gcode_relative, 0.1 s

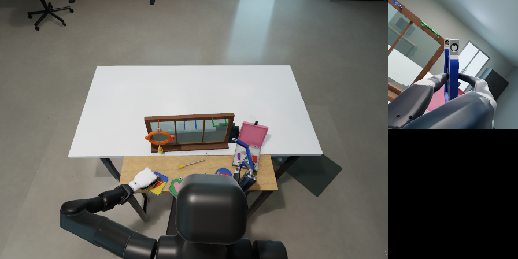R 397 -186 218, 94 10 32, -12 -79 60, 13, tips 1 94 166, 1 131 180, -12 97 120, -32 101 120, -51 103 118. L 369 250 7, 21 -20 -96, 69 -67 29, 0, tips -13 117 153, -13 147 158, 5 116 106, 20 117 104, 41 119 104. Camera -81 41 1200, 56 1 -83, 3 -100 1

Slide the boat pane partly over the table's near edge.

T1 G91 G1 X0.0 Y0.0 Z0.0 A0.0 B0.0 C0.0 S0.0
T2 G91 G1 X-0.6 Y0.5 Z0.7
